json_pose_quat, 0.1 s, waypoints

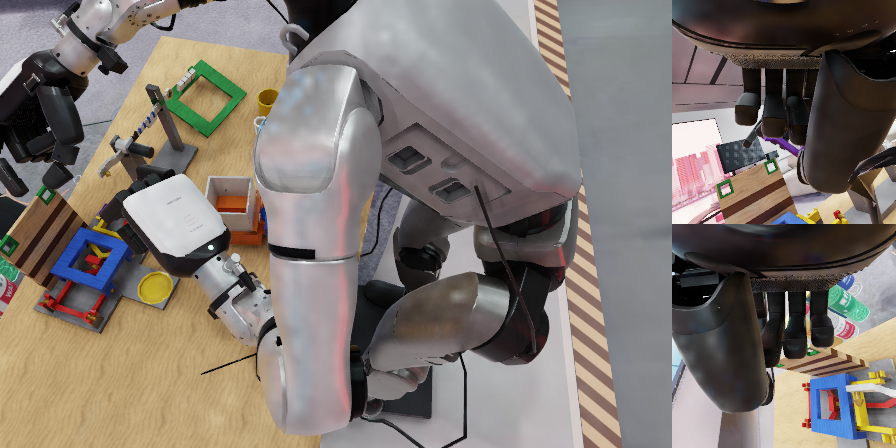R 374 83 364, -37 85 -38, 93 31 -20, 25, tips 6 96 210, -10 166 199, -14 79 131, -32 79 122, -51 87 115. L 263 75 316, 52 -40 -75, -39 67 -63, 14, tips -58 -101 196, -69 -159 185, -50 -79 119, -66 -78 108, -83 -83 96. Camera -54 359 879, 8 -48 -87, -99 -17 0
{"right": {"position": [0.374, 0.083, 0.364], "rotation": [0.496, -0.530, -0.640, -0.254], "gripper": 0.025, "thumb": [0.006, 0.096, 0.210], "index": [-0.010, 0.166, 0.199], "middle": [-0.014, 0.079, 0.131], "ring": [-0.032, 0.079, 0.122], "little": [-0.051, 0.087, 0.115]}, "left": {"position": [0.263, 0.075, 0.316], "rotation": [0.200, -0.283, 0.892, -0.289], "gripper": 0.014, "thumb": [-0.058, -0.101, 0.196], "index": [-0.069, -0.159, 0.185], "middle": [-0.050, -0.079, 0.119], "ring": [-0.066, -0.078, 0.108], "little": [-0.083, -0.083, 0.096]}}

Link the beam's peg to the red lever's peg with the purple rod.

{"right": {"position": [0.375, 0.083, 0.365], "rotation": [0.495, -0.528, -0.641, -0.255], "gripper": 0.029, "index": [-0.010, 0.165, 0.199]}, "left": {"position": [0.258, 0.052, 0.303], "rotation": [0.225, -0.189, 0.921, -0.255], "gripper": 0.000}}
